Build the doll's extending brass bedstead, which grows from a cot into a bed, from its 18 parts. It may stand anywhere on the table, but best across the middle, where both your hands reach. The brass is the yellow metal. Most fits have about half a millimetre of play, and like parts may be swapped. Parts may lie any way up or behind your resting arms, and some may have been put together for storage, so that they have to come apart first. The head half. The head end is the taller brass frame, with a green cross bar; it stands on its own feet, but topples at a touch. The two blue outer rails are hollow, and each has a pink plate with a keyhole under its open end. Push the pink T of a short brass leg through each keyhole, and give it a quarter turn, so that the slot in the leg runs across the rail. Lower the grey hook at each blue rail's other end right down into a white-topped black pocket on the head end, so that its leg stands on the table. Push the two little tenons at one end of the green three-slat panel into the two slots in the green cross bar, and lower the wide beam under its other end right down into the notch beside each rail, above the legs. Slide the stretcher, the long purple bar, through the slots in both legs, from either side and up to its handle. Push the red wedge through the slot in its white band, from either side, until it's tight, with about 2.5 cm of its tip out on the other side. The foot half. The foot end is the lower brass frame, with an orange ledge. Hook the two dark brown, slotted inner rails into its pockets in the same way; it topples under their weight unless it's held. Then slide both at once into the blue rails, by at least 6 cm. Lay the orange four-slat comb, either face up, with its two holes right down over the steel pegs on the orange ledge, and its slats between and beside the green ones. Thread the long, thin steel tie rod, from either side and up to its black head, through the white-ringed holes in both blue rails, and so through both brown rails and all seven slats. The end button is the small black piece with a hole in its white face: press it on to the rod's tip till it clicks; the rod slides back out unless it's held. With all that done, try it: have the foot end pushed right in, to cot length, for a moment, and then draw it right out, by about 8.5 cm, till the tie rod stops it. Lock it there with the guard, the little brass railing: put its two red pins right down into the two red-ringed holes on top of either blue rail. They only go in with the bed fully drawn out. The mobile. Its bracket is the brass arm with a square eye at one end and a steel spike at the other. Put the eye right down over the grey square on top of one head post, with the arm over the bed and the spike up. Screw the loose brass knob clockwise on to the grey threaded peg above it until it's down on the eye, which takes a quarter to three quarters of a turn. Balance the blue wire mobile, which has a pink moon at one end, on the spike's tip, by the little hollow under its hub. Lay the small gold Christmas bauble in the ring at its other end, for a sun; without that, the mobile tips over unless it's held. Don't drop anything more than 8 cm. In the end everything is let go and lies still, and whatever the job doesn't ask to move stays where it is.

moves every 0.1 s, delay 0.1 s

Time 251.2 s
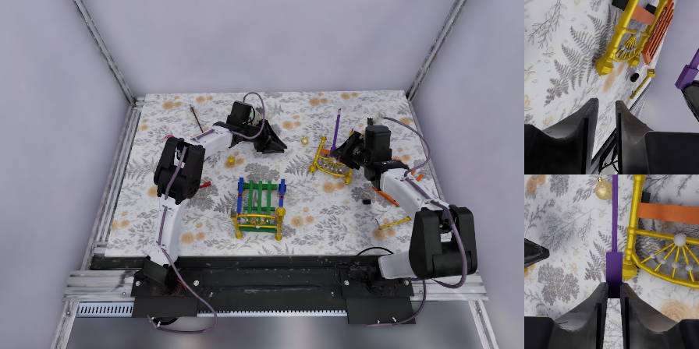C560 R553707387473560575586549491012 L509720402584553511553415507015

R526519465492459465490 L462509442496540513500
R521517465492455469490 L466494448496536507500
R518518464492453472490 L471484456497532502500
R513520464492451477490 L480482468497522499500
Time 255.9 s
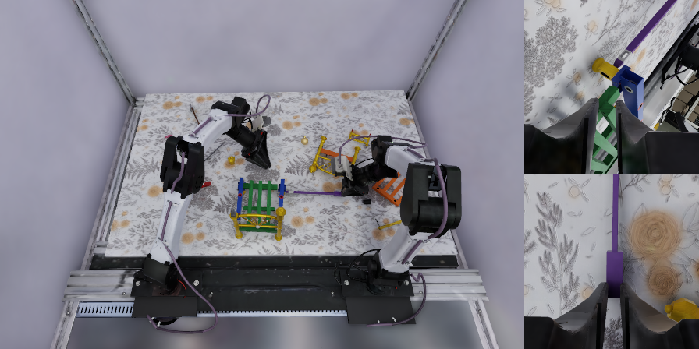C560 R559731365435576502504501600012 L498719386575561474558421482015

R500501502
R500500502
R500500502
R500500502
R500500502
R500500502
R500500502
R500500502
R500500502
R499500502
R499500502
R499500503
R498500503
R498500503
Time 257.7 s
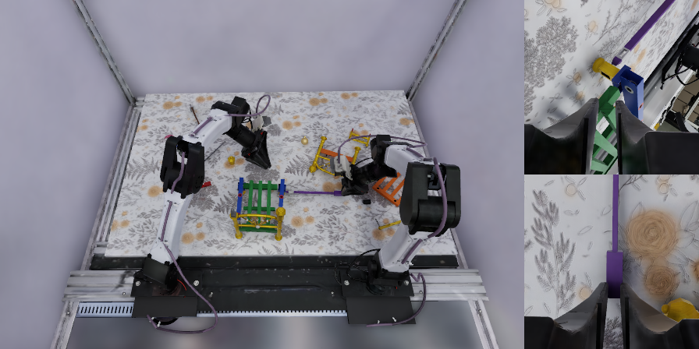C560 R559731366435576502503501600012 L497719386575561474558421482015

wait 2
R499500500
R498500500
R495500500
R493500500
R491500500
R491500500
R492499500
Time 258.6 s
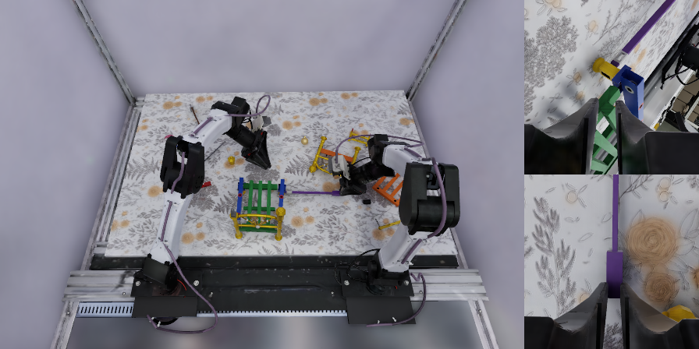C560 R557731366435576501503501600012 L497719386575561474558421482015

R494500499
R496500499
R497500499
R498500498
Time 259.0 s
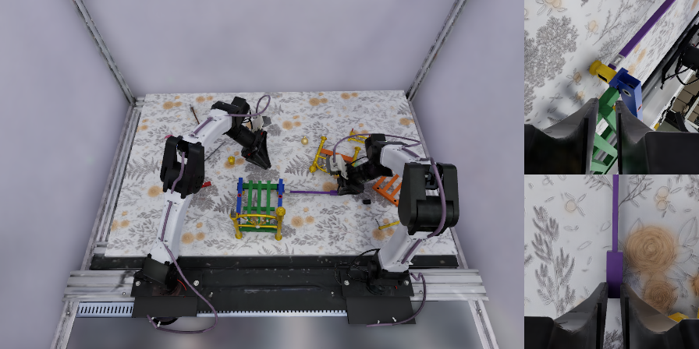C560 R556731366435576501503501600012 L497719386575561474558421482015

R499500498
R499500498
R499500498
R499500497
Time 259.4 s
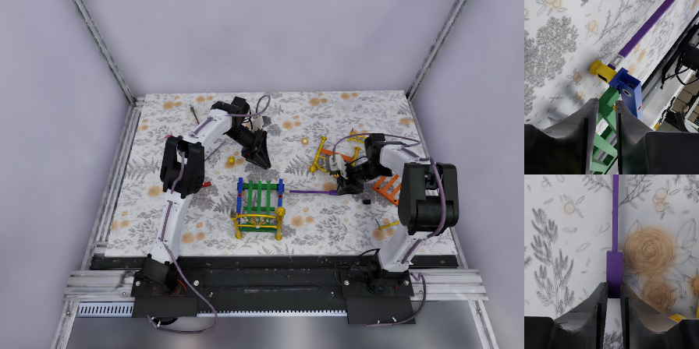C560 R556731366435576501504501600012 L497719386575561474558421482015

R500500497
R500500497
R500500497
R500500497
R501500497
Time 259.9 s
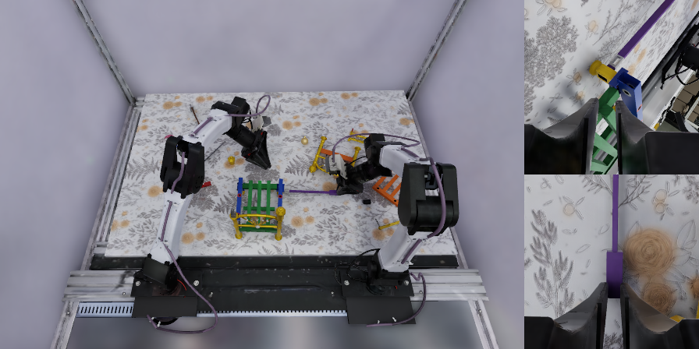C560 R555731366435576502504501600012 L497719386575561474558421482015

R501500498
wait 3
R501499500
hold
R500499502
R500499503
R499500503
R499501502
R499501501
R499501499
R499499498
R499498499
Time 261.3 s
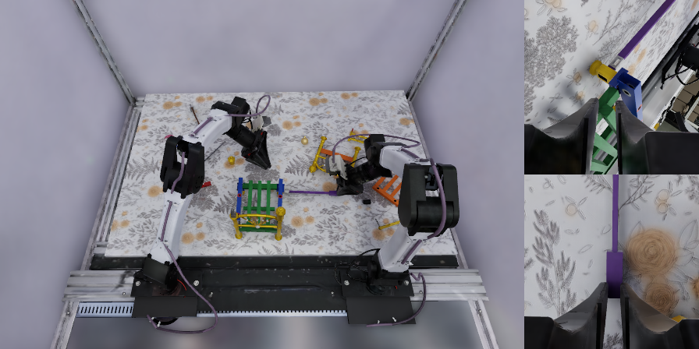C560 R555731366435576502504501600012 L497719386575561474558421482015

R499498500
R499499501
R499500501
hold
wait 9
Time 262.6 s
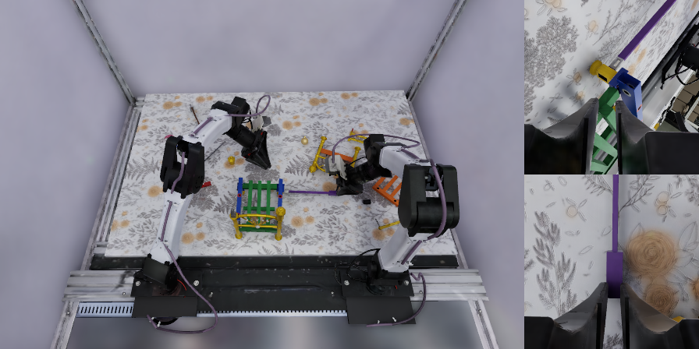C560 R555731366435576502504501600011 L497719386575561474558421482015

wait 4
L494497494497498507521
L488493489493497513521
L480482482496493525516
L473469479501491534500
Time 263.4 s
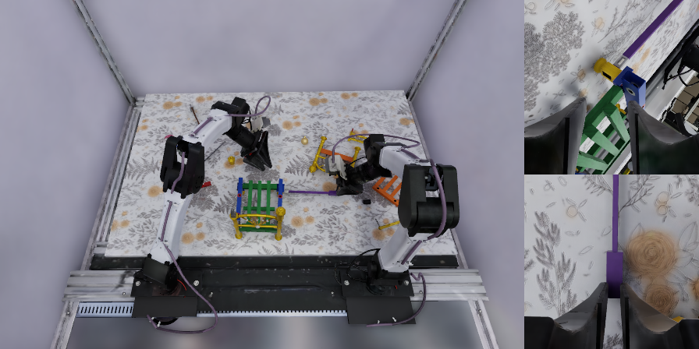C560 R555731366435576502504501600011 L495721385570566473565426487036

L466460477509488540500
L464452474515488542500
L460456476521485542500
L456466481523482542500
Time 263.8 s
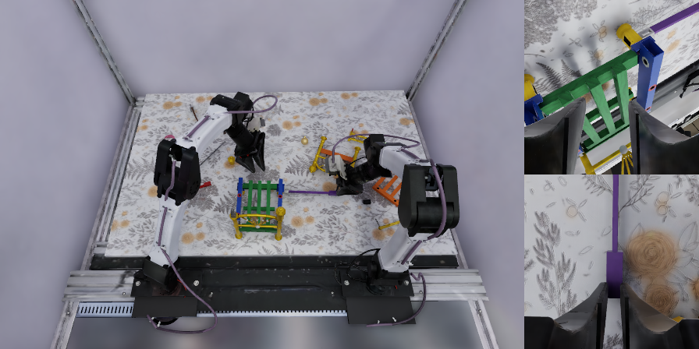C560 R555731366435576502504501600011 L488709378544589486588455486036

L458479492528479537500
L462485503532478532500
L468500499528483524500
L475510497523488517500
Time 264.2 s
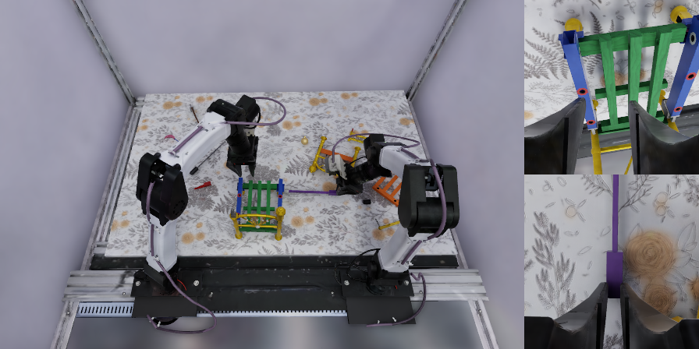C560 R555731366435576502504501600012 L478706370513599510599488493036

L482511499516492510500
L489507504511494506500
L496498512510496502500
L499493512509497501500
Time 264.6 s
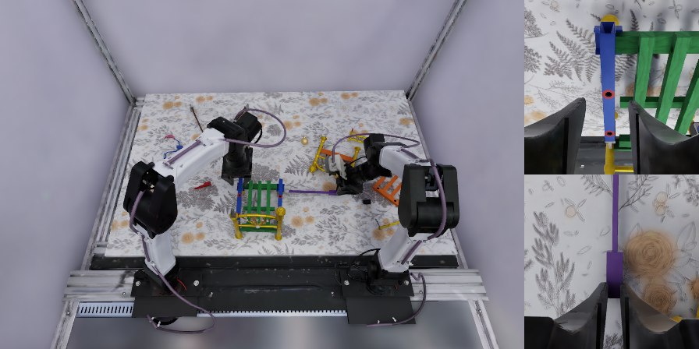C560 R555731366435576502504501600012 L474711367503598518600498497036

L499491509507497501500
L499491507506498501500
L499491506506498500500
L499491506505498500500
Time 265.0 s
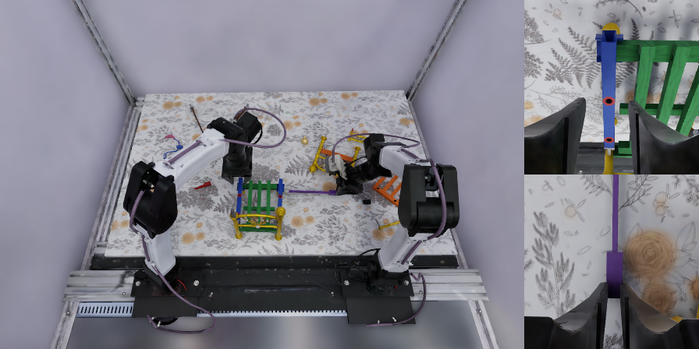C560 R555731366435576502504501600012 L474711368502598519600498498036

L500491505505498500500
L500493504504499500500
L501496503
L501498502
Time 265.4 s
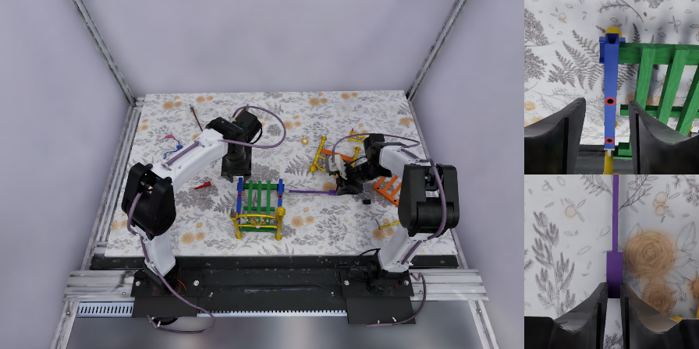C560 R555731366435576502504501600012 L473709369502597523600499499036

hold
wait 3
L503502505501501498500
L505505510503501497500
L505515512502501497500
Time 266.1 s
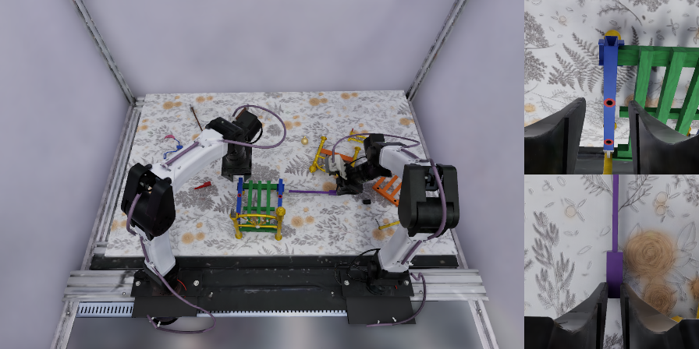C560 R555731366435576502504501600012 L474709370502597525600498499036

L504522510
L501528506
L499530504497502501500
L498529504496502502500
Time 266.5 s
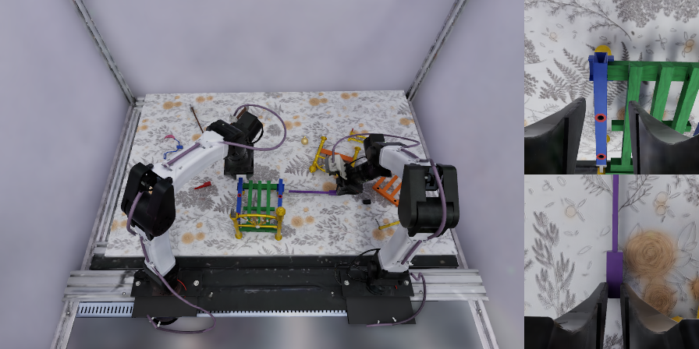C560 R555731366435576502504501600012 L476712372505596529600495499036

L497528503496501502500
L496529502495501502500
L495527500495501503500
L495526499494501503500
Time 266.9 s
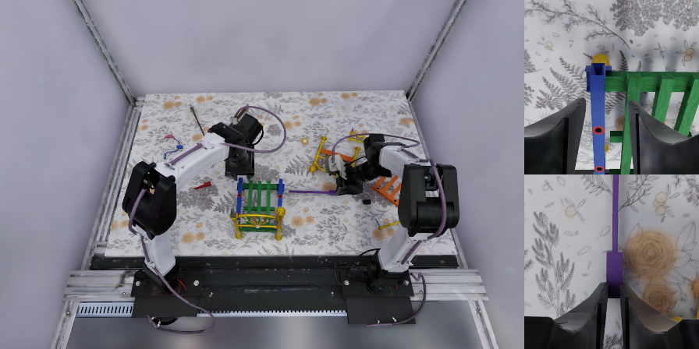C560 R555731366435576502504501600012 L476715373505595530600495499036

L494526498494501503500
L493528497493501503500
L493526496494501503500
L494523497494502503500
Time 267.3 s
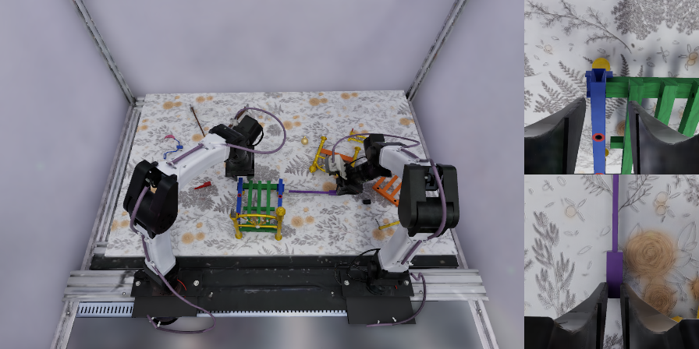C560 R555731366435576502504501600012 L476717374505596529600495499036

L495521496494502503500
L496519497494502503500
L496519497494502503500
L496519497494501503500
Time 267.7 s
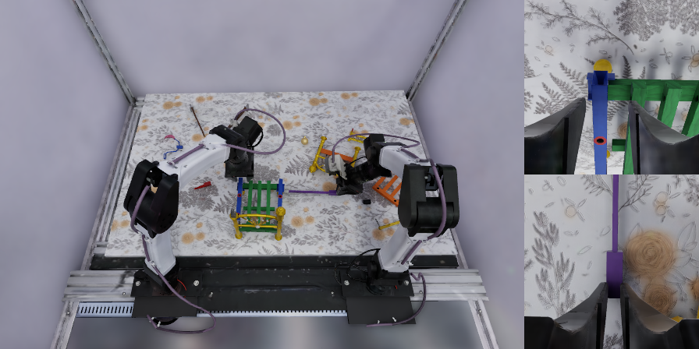C560 R555731366435576502504501600012 L475719373504596528600496499036

L496516497495501502500
L497509497497501501500
L498503498
hold
